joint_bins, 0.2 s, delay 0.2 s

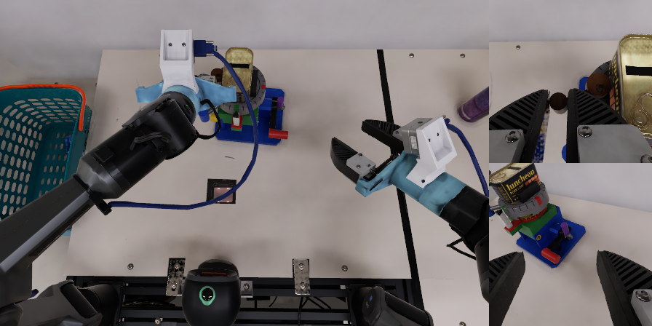R joints -27 65 -32 76 57 -96, 308 -218 193, 71 55 -44, 52 -83 -19, 68. L joints -42 97 -80 41 48 -62, 421 76 197, 72 2 -69, 1 -100 -2, 16. Camera 109 -27 685, 29 1 -96, 1 -100 -1

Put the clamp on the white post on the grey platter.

128 128 128 128 128 128 189 129 128 128 128 128 129 0
